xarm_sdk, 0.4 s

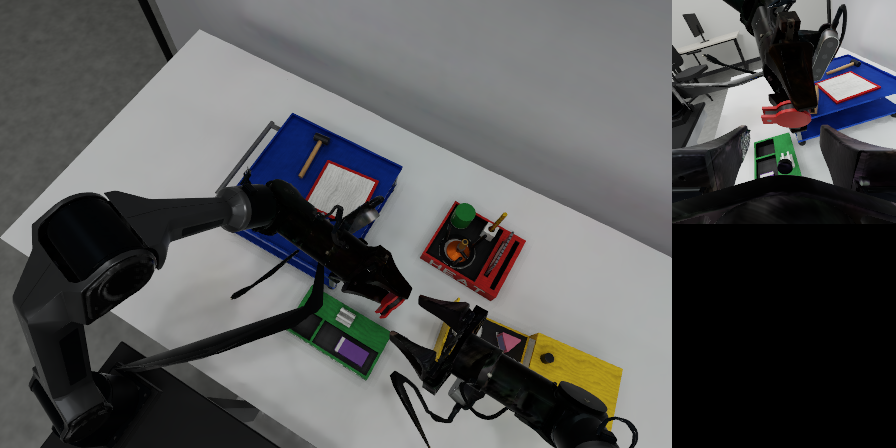R 326 -36 200, 9 95 -30, 96 -17 -22, 68. L 353 12 191, 1 -91 -42, -19 41 -89, 51. Camera 167 1 835, 34 20 -92, 52 -86 0
right.set_servo_cartesian([326.2, -36.2, 200.3, -143.1, -68.1, 45.4])
right.set_gripper_position(581)
left.set_servo_cartesian([352.7, 11.5, 190.6, -115.4, -9.7, -174.9])
left.set_gripper_position(435)

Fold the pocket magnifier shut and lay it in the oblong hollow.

right.set_servo_cartesian([336.6, -17.6, 195.6, -146.4, -68.2, 47.2])
right.set_gripper_position(584)
left.set_servo_cartesian([352.7, 11.5, 190.3, -115.4, -9.7, -175.0])
left.set_gripper_position(87)
